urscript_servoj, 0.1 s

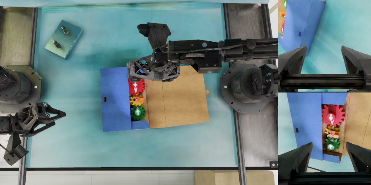R joints -2 0 11 3 61 83, 2 -51 197, -2 29 -96, 7 -95 -29, 61. L joints -57 -32 54 42 55 -12, -131 247 157, 5 -61 -79, -39 71 -58, 64. Camera -160 -29 823, 18 0 -98, 0 -100 0
servoj([-0.0297, 0.0028, 0.1890, 0.0451, 1.0731, 1.4494]) # right
rq_move(10) # right
servoj([-0.9930, -0.5544, 0.9444, 0.7274, 0.9607, -0.2108]) # left
rq_move(1) # left

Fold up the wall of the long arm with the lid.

servoj([0.0065, 0.0294, 0.1019, 0.0189, 1.2498, 1.4965]) # right
rq_move(13) # right
servoj([-0.9930, -0.5544, 0.9436, 0.7274, 0.9609, -0.2108]) # left
rq_move(0) # left
